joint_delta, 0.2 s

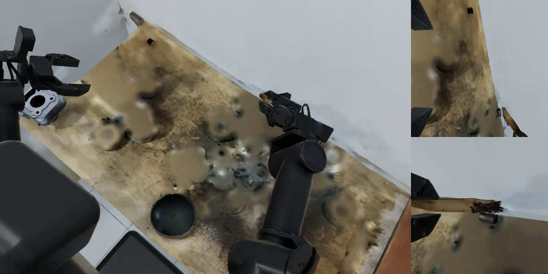R joints -55 -11 37 -47 -150 12 -47, 684 -20 153, 44 63 -64, -78 -8 -62, 19. L joints 3 7 47 -129 -31 47 -92, 373 436 212, 75 -33 -58, -38 -92 3, 103. Camera 154 -207 952, 34 28 -90, 63 -77 0

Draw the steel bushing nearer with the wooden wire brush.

R500482519445450440447481
